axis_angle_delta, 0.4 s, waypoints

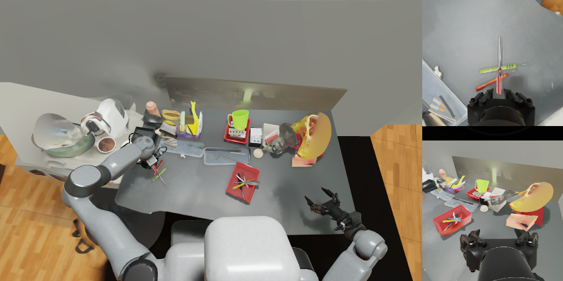R 299 -448 196, 74 32 -59, 39 -92 0, 89. L 506 316 14, 0 1 -100, -60 80 0, 30. Camera 50 31 1386, 40 -2 -92, -3 -100 1

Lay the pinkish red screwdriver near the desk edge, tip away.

left position: 0.0 0.0 0.8; rotation: 0.19 -0.97 0.18 0.5; gripper: 2.9
